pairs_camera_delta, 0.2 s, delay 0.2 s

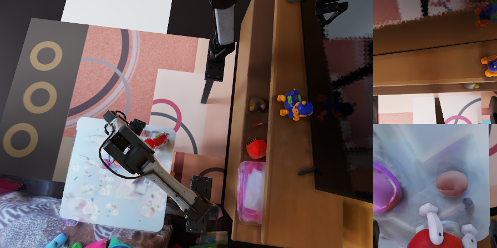R -247 62 1012, 17 23 96, 40 -90 14, 98. L 408 -344 564, 45 24 86, -14 97 -19, 98. Camera 1091, 0 -17 -99

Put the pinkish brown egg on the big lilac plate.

R: position x=+5 y=-11 z=+14 rotation rx=-1.1 ry=+1.6 rz=+10.0 grip=+1 | L: position x=+0 y=+0 z=+0 rotation rx=+0.0 ry=+0.1 rz=+0.0
